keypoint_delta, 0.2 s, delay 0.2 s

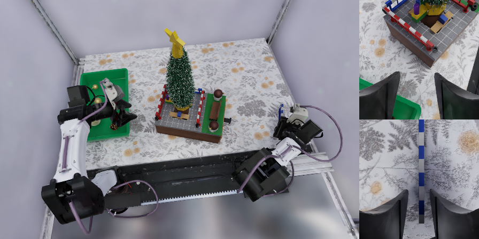R 450 851 382, 19 61 77, 97 1 -24, 34. L -204 675 390, 80 38 46, 50 -1 -87, 53. Camera 881, -2 89 46, 100 2 0

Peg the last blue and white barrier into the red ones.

R500499500499500502508498499 L500500500502500496498500503
